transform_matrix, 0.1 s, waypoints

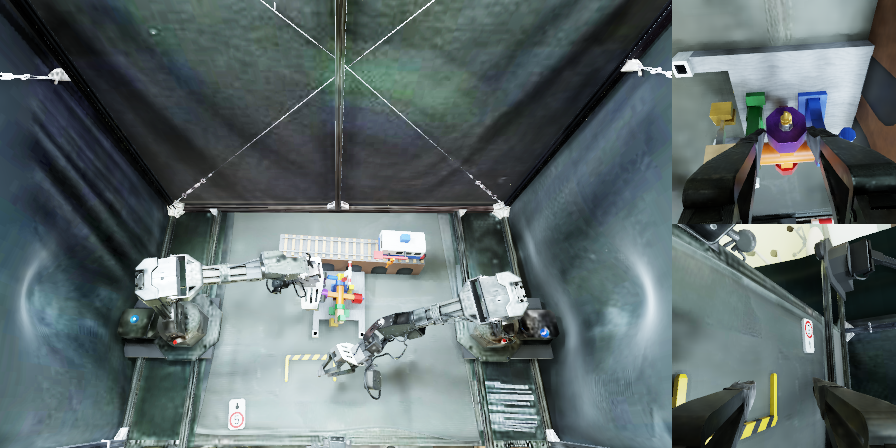R -143 32 101, -50 73 -46, 1 54 84, 44. L 84 46 117, 0 -17 -99, 100 -4 0, 30. Camera -228 7 1228, 44 0 -90, 0 -100 0
right matrix: -0.863 0.006 -0.505 -0.143 -0.422 0.540 0.728 0.032 0.277 0.842 -0.463 0.101; gripper: 0.044
left matrix: 0.041 0.999 -0.005 0.084 0.984 -0.041 -0.172 0.046 -0.172 0.002 -0.985 0.117; gripper: 0.030

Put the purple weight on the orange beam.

right matrix: -0.865 0.006 -0.501 -0.144 -0.418 0.543 0.729 0.032 0.276 0.840 -0.467 0.101
left matrix: 0.033 0.999 -0.010 0.084 0.944 -0.034 -0.329 0.050 -0.329 0.002 -0.944 0.108; gripper: 0.017
